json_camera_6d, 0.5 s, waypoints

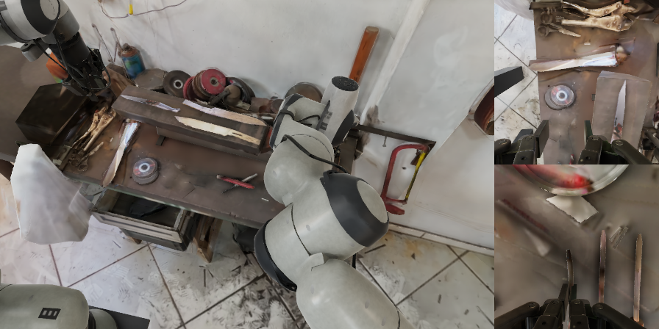R 229 -10 1117, -3 55 83, 96 24 -13, 6. L -409 -200 909, 13 57 81, 25 -81 53, 44. Camera 957, 0 -54 -84
{"right": {"position": [0.229, -0.010, 1.117], "rotation": [0.271, -0.798, 0.538, 0.962, 0.241, -0.127], "gripper": 0.006}, "left": {"position": [-0.409, -0.200, 0.909], "rotation": [-0.959, -0.140, 0.248, 0.254, -0.812, 0.526], "gripper": 0.044}}

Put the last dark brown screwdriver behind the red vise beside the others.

{"right": {"position": [0.232, -0.020, 1.129], "rotation": [0.278, -0.813, 0.512, 0.961, 0.230, -0.156], "gripper": 0.000}, "left": {"position": [-0.409, -0.200, 0.909], "rotation": [-0.959, -0.138, 0.249, 0.254, -0.809, 0.531], "gripper": 0.044}}
